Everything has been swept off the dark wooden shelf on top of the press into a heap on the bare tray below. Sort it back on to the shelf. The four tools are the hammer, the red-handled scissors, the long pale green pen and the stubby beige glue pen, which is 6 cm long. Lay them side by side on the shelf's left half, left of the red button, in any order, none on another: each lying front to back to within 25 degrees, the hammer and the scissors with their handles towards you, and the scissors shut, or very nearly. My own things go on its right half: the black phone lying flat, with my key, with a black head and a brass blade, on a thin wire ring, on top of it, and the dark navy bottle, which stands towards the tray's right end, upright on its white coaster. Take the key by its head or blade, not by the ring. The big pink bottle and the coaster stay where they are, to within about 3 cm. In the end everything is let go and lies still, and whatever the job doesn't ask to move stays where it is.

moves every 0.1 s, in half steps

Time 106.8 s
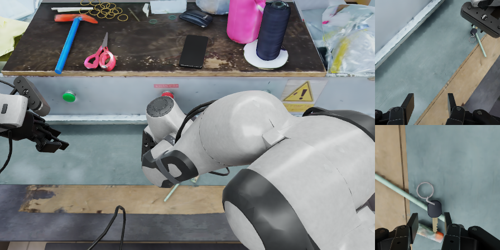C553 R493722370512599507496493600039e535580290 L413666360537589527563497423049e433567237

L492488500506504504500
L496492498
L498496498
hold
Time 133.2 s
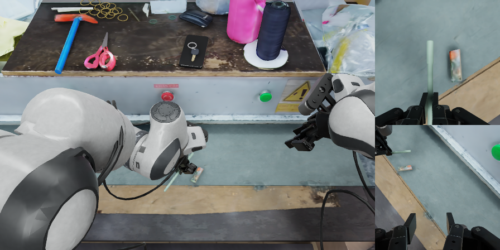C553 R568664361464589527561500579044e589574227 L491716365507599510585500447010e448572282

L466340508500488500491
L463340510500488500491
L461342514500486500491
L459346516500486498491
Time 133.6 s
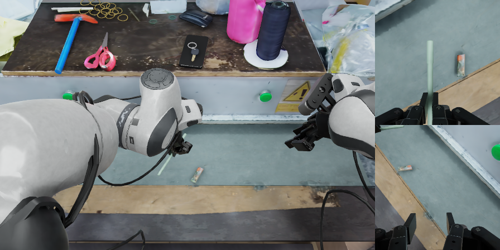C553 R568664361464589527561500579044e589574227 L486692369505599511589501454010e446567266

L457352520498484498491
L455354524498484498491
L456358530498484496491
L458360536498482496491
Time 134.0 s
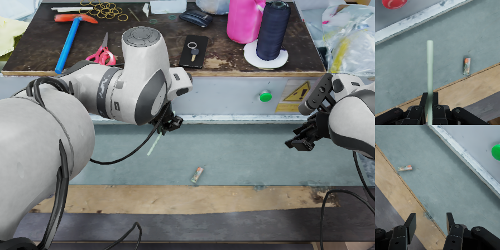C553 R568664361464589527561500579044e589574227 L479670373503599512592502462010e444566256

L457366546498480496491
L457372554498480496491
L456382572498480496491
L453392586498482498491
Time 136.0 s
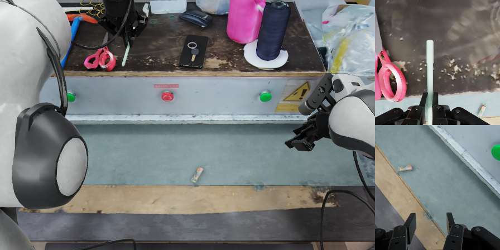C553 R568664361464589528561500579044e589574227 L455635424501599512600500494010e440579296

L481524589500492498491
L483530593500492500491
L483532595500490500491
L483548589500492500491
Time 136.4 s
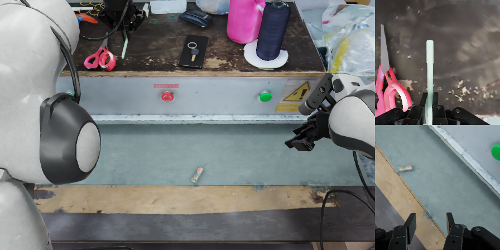C553 R568664361464589528561500579044e589574227 L452638434500599512600500499010e440588308

L486558581
L489554563
L494552544
L494546528
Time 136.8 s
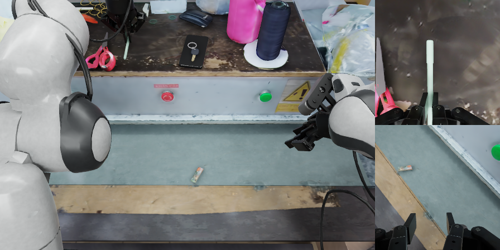C553 R568664361464589528561500579044e589574227 L450646441500599511600500501010e440596316

L497536518
L497532518
L497532516
L495528514
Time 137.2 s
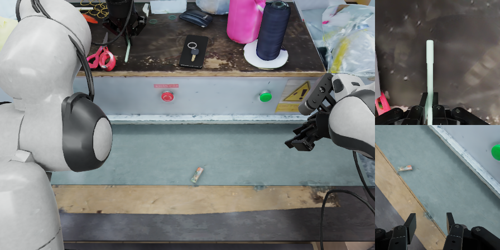C553 R568664361464589528561500579044e589574227 L451649442500599510600500501010e440597316

L495530512
L495530512
L495528510
L495528510
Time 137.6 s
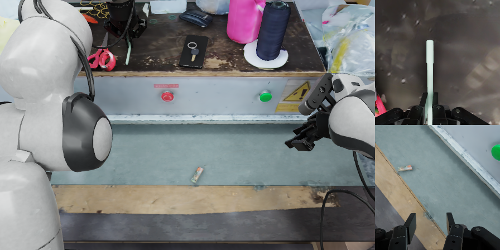C553 R568664361464589528561500579044e589574227 L451652443500599511600500501010e440597316

L494524508
L494522508
L494518508
L494516506
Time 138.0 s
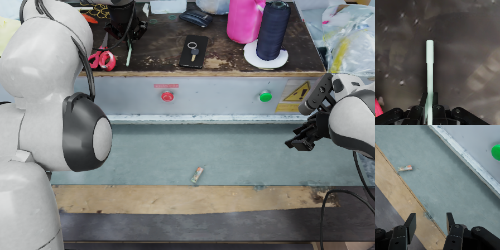C553 R568664361464589528561500579044e589574227 L451653443500599511600500501010e440597316

L494514506
L494512506
L494512506
L494510506
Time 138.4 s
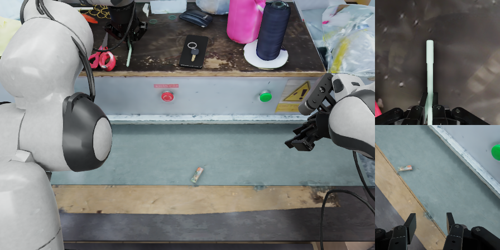C553 R568664361464589528561500579044e589574227 L451654444500599511600500501010e440597316

L494508502
L494506498
L496504496
L496504496
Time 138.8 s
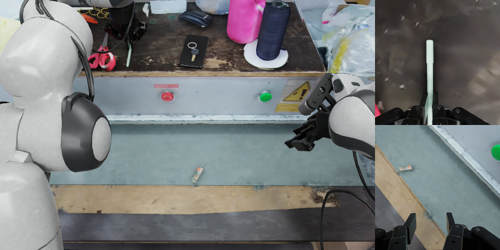C553 R568664361464589528561500579044e589574227 L450655444500599512600500501010e440597316

L498504496
L498504498
L498504498
L500504498
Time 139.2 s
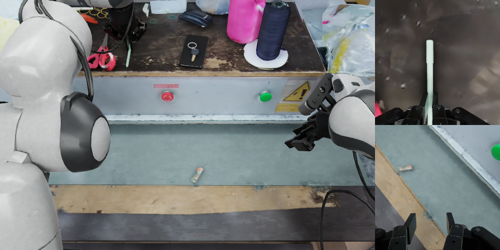C553 R568664361464589528561500579044e589574227 L450655444500599512600500501010e440596316

L500504500
L500504500
L502504500498500498520
L502504500500500498520
L502502500500500498519
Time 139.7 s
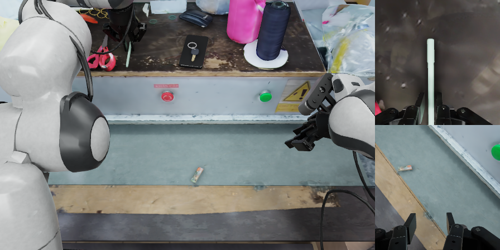C553 R568664361464589528561500579044e589574227 L449655443500599512600500501024e440596316

L504496502500500498510
L504480500
L504464498
L509438484
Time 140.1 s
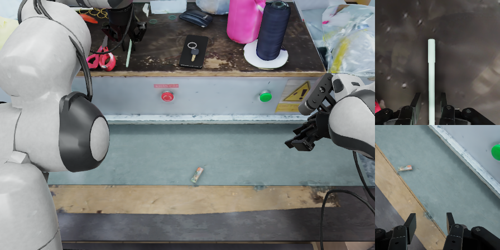C553 R568664361464589528561500579044e589574227 L449655443500599512600500501030e440596315

L516414471
L527412445500504500500
L536420428498506500500
L541436414498508500500
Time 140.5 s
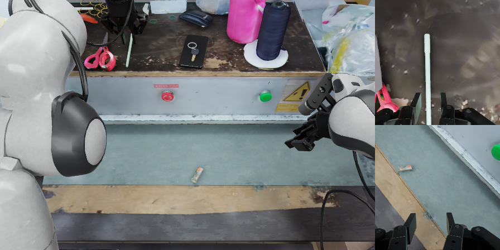C553 R568664361464589528561500579044e589574227 L452644438500599513600500500030e440591310

L541458400496508500500
L544474394496510500500
L546484392498510500500
L535488418500508498500
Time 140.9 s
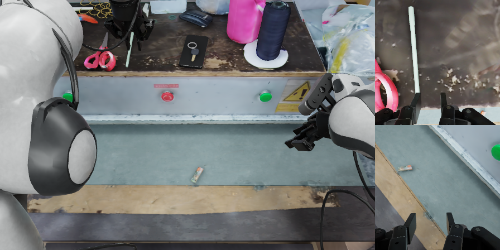C553 R568664361464589528561500579044e589574227 L458641425499599510600501495030e441581300

L534494420502508498500
L537500418502508496500
L543504412502510496500
L536500430502510496500
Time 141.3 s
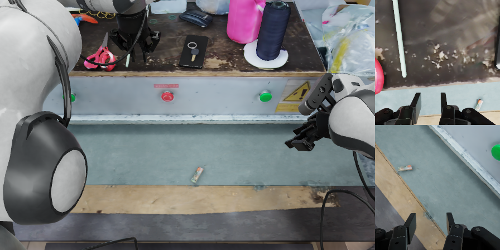C553 R568664361464589528561500579044e589574227 L463643414499600509600501491030e442575290

L538506430504510498500
L542512432504510496500
L548522427504512496500
L539514442502510496500
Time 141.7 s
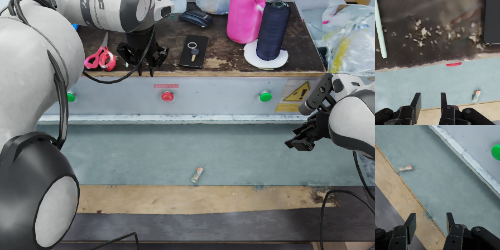C553 R568664361464589527561500579044e589574227 L469647404499600508599502487030e443571281

L539518444504510496505
L543524448504510494505
L549532445504510494500
L540522456504508494500
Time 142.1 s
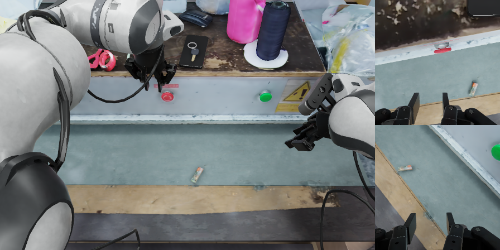C553 R568664361464589528561500579044e589574227 L474654395499600508598502482034e443569275

L542526458504508496500
L544532460504510494500
L550540459504510494500
L542528468502508494500
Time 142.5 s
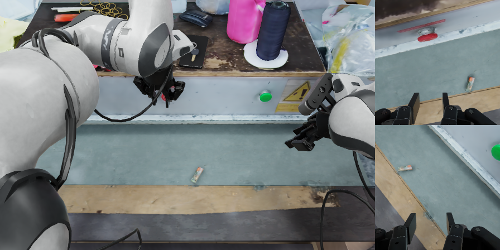C553 R568664361464589527561500579044e589574227 L479663388499600507598502478034e444568271

L542532470502508494500
L544534472504508494500
L550544471504510494500
L543530478504508494500
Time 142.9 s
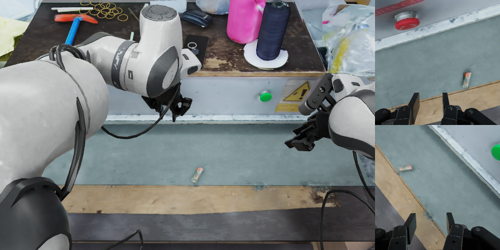C553 R568664361464589527561500579044e589574227 L484672383499600507596502474034e445568270

L545534478504508494505
L545538480504508494505
L551548479502508494500
L543534486502506494500
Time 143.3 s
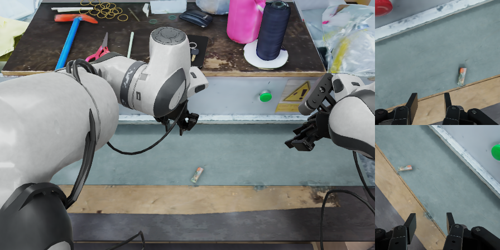C553 R568664361464589527561500579044e589574227 L488679378500600507595502470040e446568270

L547540491502506494500
L548548493502508494500
L555560491502508494500
L548546497502506494500
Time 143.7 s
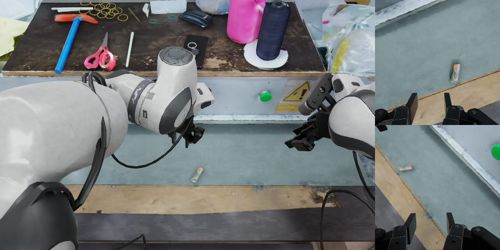C553 R568664361464589527561500579044e589574227 L493690372501600506594501465040e447569272

L546550499502506496500
L546554501502506496500
L550564499504508498500
L544550504504506498500
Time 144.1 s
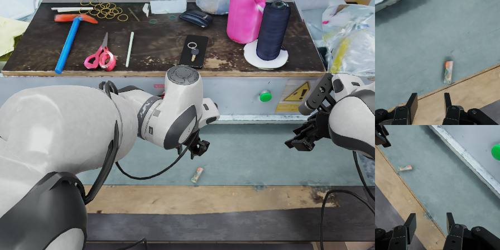C553 R568664361464589527561500579044e589574227 L497700368502600505592500460040e448570276

L544556506504506498500
L544562508502506496500
L544568508502506496500
L537552512
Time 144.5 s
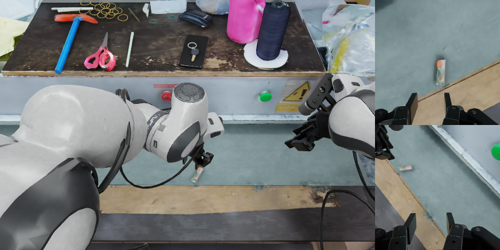C553 R568664361464589527561500579044e589574227 L501710365503600505590500456040e450572282

L535550518
L531542522504500498500
L527538525
L525536525504500498500
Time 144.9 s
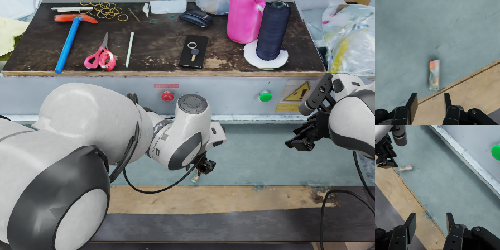C553 R568664361464589527561500579044e589574227 L503718364503600504589499454040e451575287

L523526527
L518522529
L516516533
L516514533
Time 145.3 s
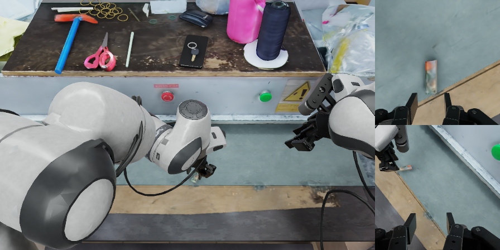C553 R568664361464589527561500579044e589574227 L504722363503600504588499453040e452576290

L516514535
L518514535
L518514535
L518508535
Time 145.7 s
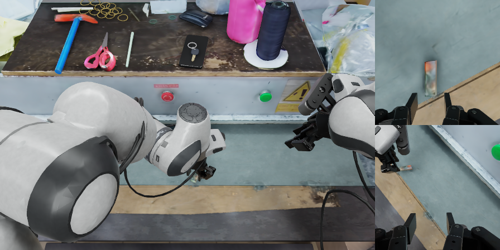C553 R568664361464589527561500579044e589574227 L504725363503600504588499453040e452578292

L518502535
L518498537
L516494537
L514496531
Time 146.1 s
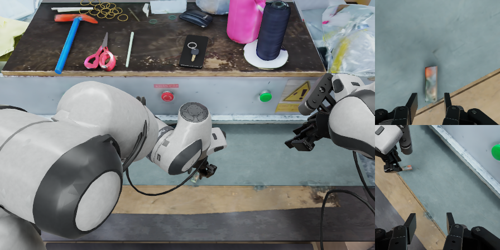C553 R568664361464589527561500579044e589574227 L505725366504600506589499454040e453578293

L511498521
L506502508
hold
L496502498
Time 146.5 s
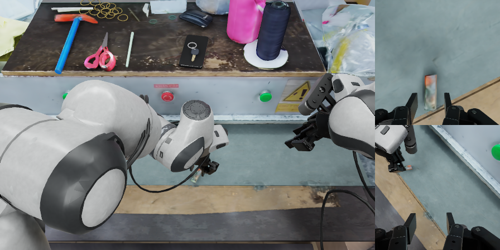C553 R568664361464589527561500579044e589574227 L506725368504600506589499454040e454579294

L496498498
L496496498
L496496498
L498496498
L498496498
L498496498
L498496498
L496496498
L498496498
L496496498
L496496498
L496496498
L496498498
L498498496
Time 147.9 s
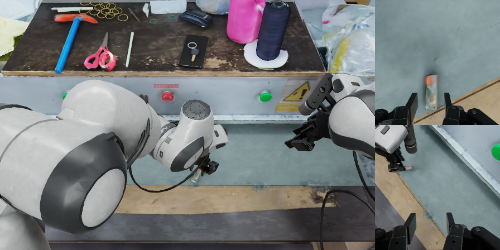C553 R568664361464589527561500579044e589574227 L506725368504600506589500455040e454579294

L498500496
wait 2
L500508498
L500516500
L502522502
L504528506
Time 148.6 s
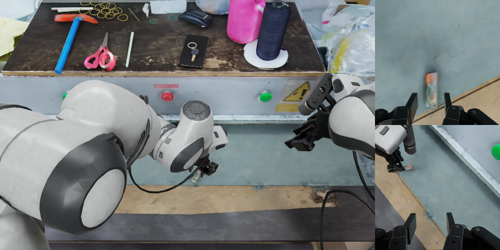C553 R568664361464589527561500579044e589574227 L506725367503600506589500454040e454579294

L506534508
L505538510
L509538511
L513538513
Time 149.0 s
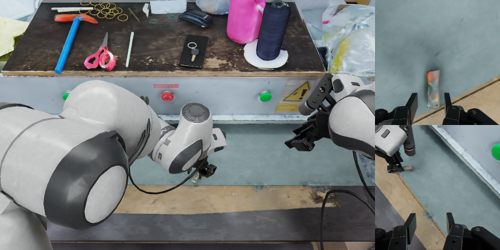C553 R568664361464589527561500579044e589574227 L504728367502600505588500453040e454580296

L515534515
L517532515
L517530515
L515530515
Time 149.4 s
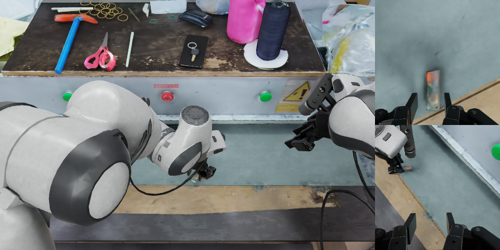C553 R568664361464589527561500579044e589574227 L504730366502600505588500453040e454581297

L515528515
L517526517
L517522517
L517520517
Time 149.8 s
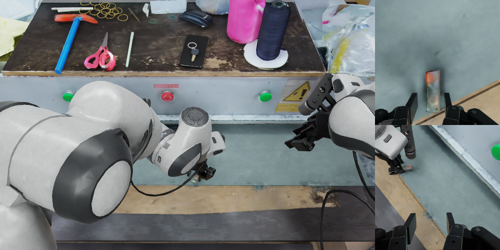C553 R568664361464589527561500579044e589574227 L504731366502600505588500453040e455582298

L517518517
L517518517
L515516513
L510514509
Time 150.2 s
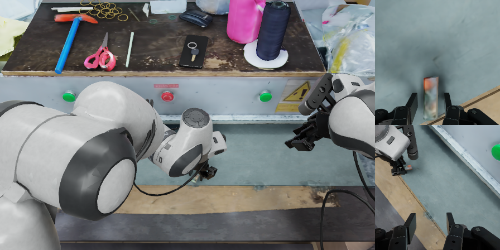C553 R568664361464589527561500579044e589574227 L506733368503600506589500454040e456583299

L506508506
hold
hold
L498494500
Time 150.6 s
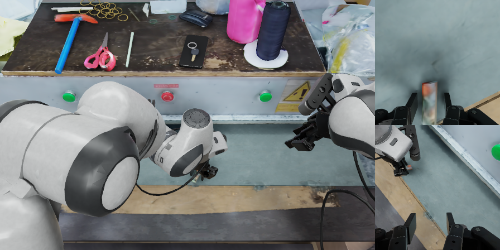C553 R568664361464589527561500579044e589574227 L507734369504600506589499454040e456584301

L498494498
L496496496
L496496496
L496496496
L496496496
L496496496
L496496496
L496496496
L496496496
L496496496
L496496496
L498498498
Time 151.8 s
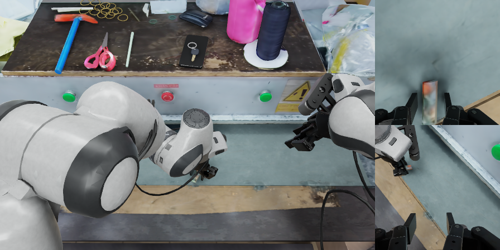C553 R568664361464589527561500579044e589574227 L506734368504600506589500454040e456584300

hold
hold
L500500500500502500461
L500500500500502500461
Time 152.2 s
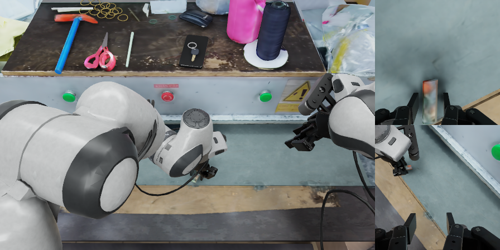C553 R568664361464589527561500579044e589574227 L506733368504600506589500454036e456584300

L500500500500502500464
L500500500500502500474
L500500500500502500481
L500500500500502500481
L500500500500502500481
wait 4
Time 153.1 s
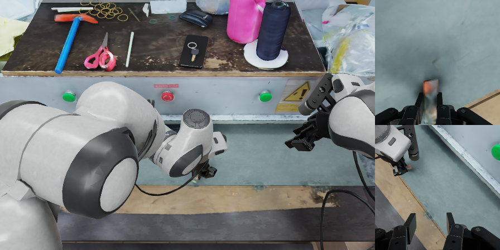C553 R568664361464589527561500579044e589574227 L506733368503600506589500454020e456584300

hold
hold
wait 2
L500490500
L500478500
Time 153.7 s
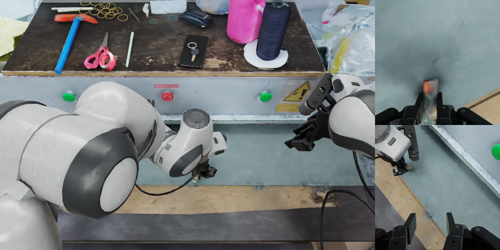C553 R568664361464589527561500579044e589574227 L506733368504600507588500453020e456583299

L500454500
L500436498
L494410500498496500490
L490392499496496500490
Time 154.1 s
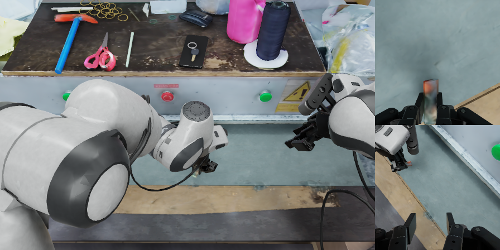C553 R568664361464589527561500579044e589574227 L506725370504600508588500453020e454580295

L482374507496490500490
L475362513496488500490
L471356520496484500490
L470354528496484500490
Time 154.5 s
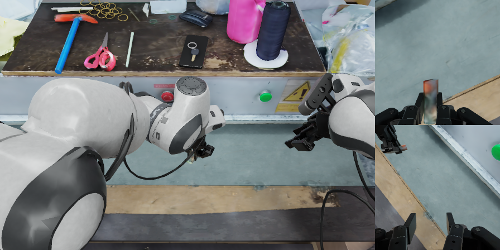C553 R568664361464589527561500579044e589574227 L501705373502600508591501458020e450573284

L470358534496482498490
L470362540496482498490
L468366544496482496490
L465370550496482496490
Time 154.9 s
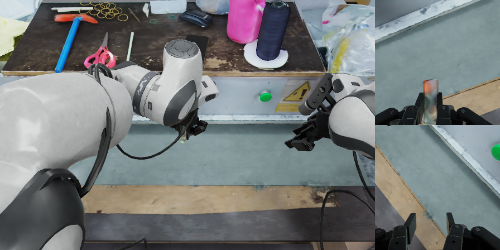C553 R568664361464589527561500579044e589574227 L494684379501600508594502466020e447569275

L465372554496482496490
L465372556494482496490
L465374560494482494490
L466376564494482494490
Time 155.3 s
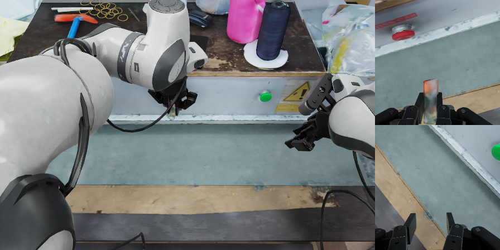C553 R568664361464589527561500579044e589574227 L486664387499600509597503475020e445568272

L466380570494482494490
L466384576494482494490
L467394588494482494490
L466404602494482494490
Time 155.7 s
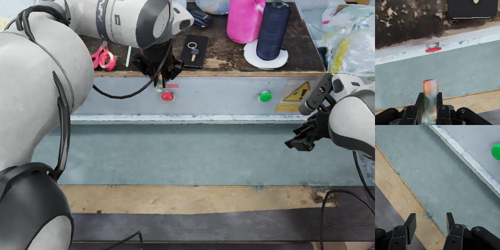C553 R568664361464589527561500579044e589574227 L478645396499600509598503483020e444569275

L470432609494482494490
L474454613494484496490
L478470611494484496490
L480488615494484498490
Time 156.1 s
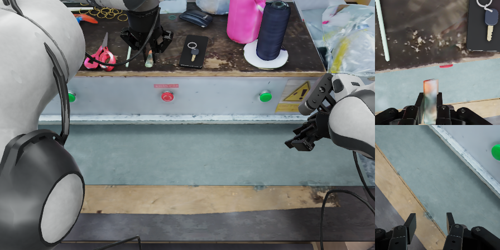C553 R568664361464589527561500579044e589574227 L472635407500600509599501488020e443572283

L480500617494484498490
L479508621494484498490
L479524619496484500490
L479538619496484500490
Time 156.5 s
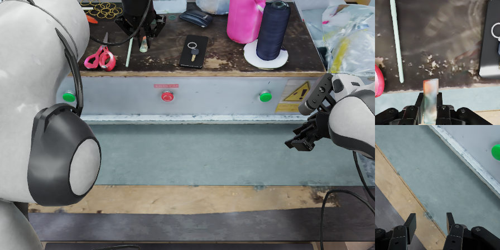C553 R568664361464589527561500579044e589574227 L466634422500600508600500494020e443581299

L486544603496484500490
L493560586498486500490
L500568570498488500490
L505560550498490500490
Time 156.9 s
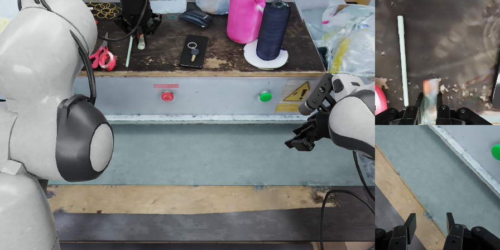C553 R568664361464589527561500579044e589574227 L463642432501600507600499498020e444590310

L510556537500492500490
L511550527502494502490
L511542521
L511542517
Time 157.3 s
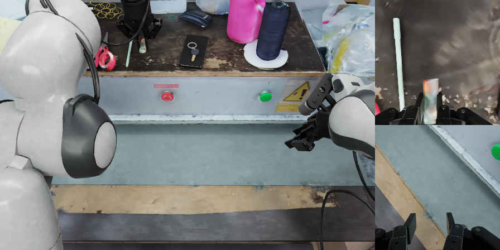C553 R568664361464589527561500579044e589574227 L463647434501600506600499499020e444593313

L509542513
L509536511
L507534510
L508532508
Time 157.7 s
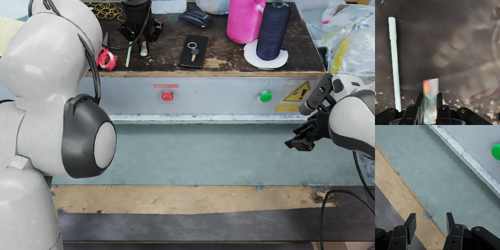C553 R568664361464589527561500579044e589574227 L463650435501600506600499499020e444593313

L506532508
L506532506
L506530506
L506526506
